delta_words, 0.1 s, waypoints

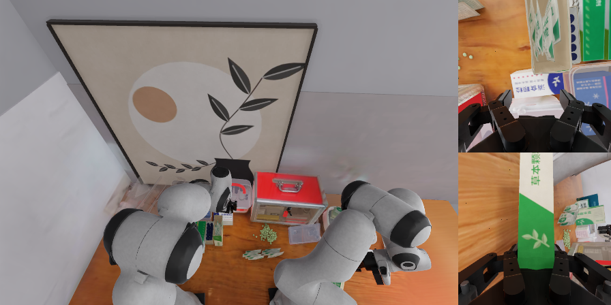R 500 1082 246, -84 53 8, -49 -82 31, 39. L -39 1008 474, 1 100 -4, -99 1 15, 72. Camera 1139, -1 76 65, 100 1 0

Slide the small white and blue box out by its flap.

R down 1 near 1 tipaway 0 open 1 L away 1 tipaway 0
